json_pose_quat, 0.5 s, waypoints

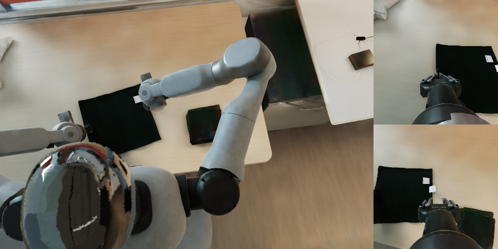R 418 -55 84, 22 6 -97, 23 -97 -1, 36. L 363 268 37, 37 9 -93, 23 -97 0, 9. Camera -25 -144 1197, 29 -4 -96, -13 -99 0
{"right": {"position": [0.418, -0.055, 0.084], "rotation": [0.018, -0.987, -0.114, -0.113], "gripper": 0.036}, "left": {"position": [0.363, 0.268, 0.037], "rotation": [0.023, -0.975, -0.112, -0.191], "gripper": 0.009}}

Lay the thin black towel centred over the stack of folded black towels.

{"right": {"position": [0.436, -0.015, 0.058], "rotation": [0.010, -0.989, -0.113, -0.099]}, "left": {"position": [0.367, 0.272, 0.015], "rotation": [0.024, -0.973, -0.111, -0.201], "gripper": 0.000}}
